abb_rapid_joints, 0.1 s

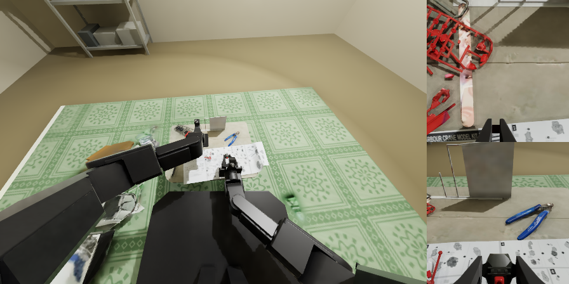R joints 7 8 47 -86 -14 -41 -7, 454 -44 87, 97 8 -24, 8 -100 -1, 26. L joints 35 -20 -74 85 60 63 -42, 552 101 67, 43 2 -90, 5 -100 0, 6. Torso joints 276. Base. Camera 218 26 645, 50 0 -86, -1 -100 0
T_ROB_R: MoveAbsJ [7.1,7.8,47.4,-85.7,-14.3,-41.1,-6.7], vmax, fine, tool0;
T_ROB_R: g_MoveTo 25.9;
T_ROB_L: MoveAbsJ [34.6,-19.6,-73.6,84.6,59.9,62.9,-41.8], vmax, fine, tool0;
T_ROB_L: g_MoveTo 5.7;
Set_torso [276.1];
Set_base [0.0,0.0,0.0];

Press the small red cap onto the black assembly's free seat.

T_ROB_R: MoveAbsJ [4.4,4.6,47.4,-81.7,-14.2,-41.2,-9.0], vmax, fine, tool0;
T_ROB_R: g_MoveTo 12.5;
T_ROB_L: MoveAbsJ [39.3,-20.2,-76.2,87.9,62.3,66.4,-51.6], vmax, fine, tool0;
T_ROB_L: g_MoveTo 0.0;
